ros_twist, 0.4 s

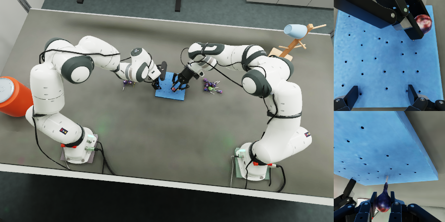R 371 -19 60, -58 57 -58, -62 -77 -14, 26. L 429 73 18, -1 -37 -93, -100 5 0, 85. Camera -200 -5 1206, 34 2 -94, 9 -100 2

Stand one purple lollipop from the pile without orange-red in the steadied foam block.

right_twist: {linear: {x: 0.009, y: -0.015, z: 0.026}, angular: {x: 0.00, y: -0.01, z: 0.00}}
right_gripper: {position: 0.041}
left_twist: {linear: {x: 0.000, y: 0.000, z: 0.000}, angular: {x: 0.00, y: 0.00, z: 0.00}}
left_gripper: {position: 0.085}
